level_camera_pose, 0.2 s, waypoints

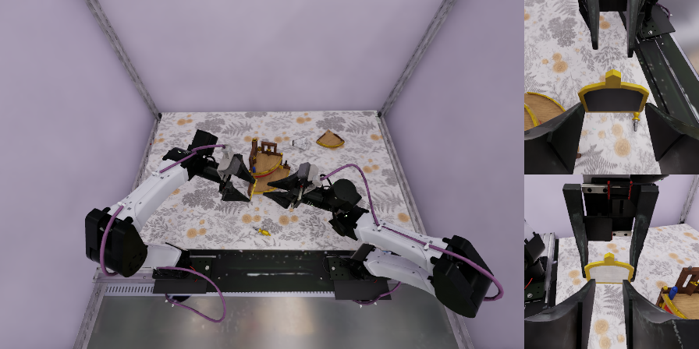R 11 595 305, -95 -15 26, 26 0 97, 29. L -49 631 321, 94 25 -25, -26 0 -97, 64. Camera 858, -2 86 51, 100 2 0
R503649326405485526526500597029 L488658330594525475474500403064

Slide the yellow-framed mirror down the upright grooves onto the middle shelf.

R501649327405485526526500597030 L488658330594525475474500403022
